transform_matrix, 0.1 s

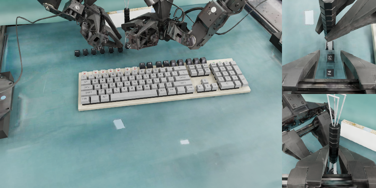R 165 63 97, 76 63 -13, 64 -77 -2, 11. L 163 87 43, -6 -75 -66, -100 7 1, 32. Camera -447 179 487, 65 -17 -74, -24 -97 1
right matrix: 0.112 0.636 0.764 0.165 0.065 -0.771 0.633 0.063 0.992 -0.021 -0.128 0.097; gripper: 0.011
left matrix: -0.043 -0.997 -0.059 0.163 -0.661 0.073 -0.747 0.087 0.750 0.007 -0.662 0.043; gripper: 0.032

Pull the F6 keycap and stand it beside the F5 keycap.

right matrix: 0.117 0.631 0.767 0.166 0.073 -0.776 0.627 0.062 0.990 -0.017 -0.137 0.095; gripper: 0.000
left matrix: -0.052 -0.997 -0.057 0.164 -0.654 0.077 -0.753 0.086 0.755 -0.003 -0.656 0.046
